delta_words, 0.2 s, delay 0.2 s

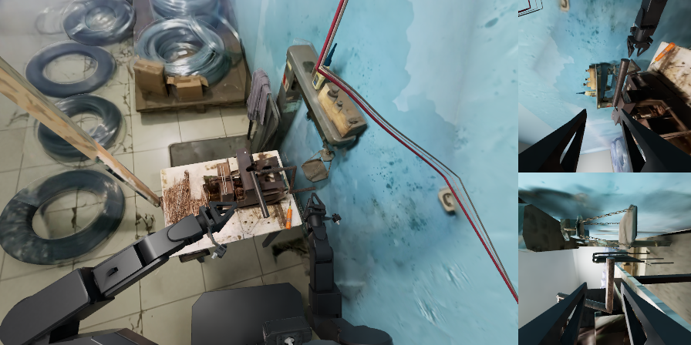R 338 887 351, 2 11 99, 3 99 -11, 49. L 1 663 216, 83 14 54, -11 99 -9, 49. Base. Camera 982, 11 88 46, 99 -12 0

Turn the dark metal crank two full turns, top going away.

R left 1 down 5 tipnear 1 open 1 L right 0 tipaway 0 open 1 B500500500
